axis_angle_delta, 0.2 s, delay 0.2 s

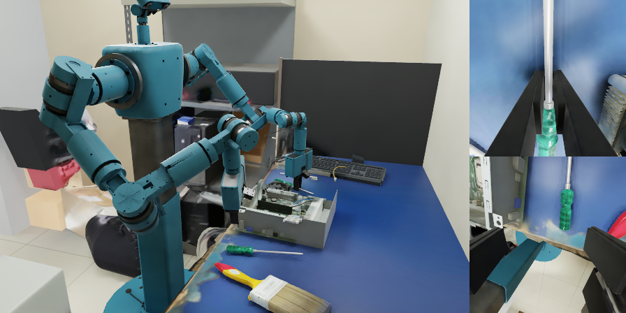R 426 -232 145, -3 28 -96, 19 -94 -28, 72. L 518 281 14, 0 1 -100, -39 -92 -1, 8. Camera 753 -1146 671, -32 88 -34, 94 34 0

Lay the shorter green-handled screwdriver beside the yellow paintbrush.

right rotation: 0.49 0.55 0.68 0.1; gripper: 7.2
left position: 0.3 -2.4 7.2; rotation: -0.96 0.17 0.21 8.7; gripper: 0.0
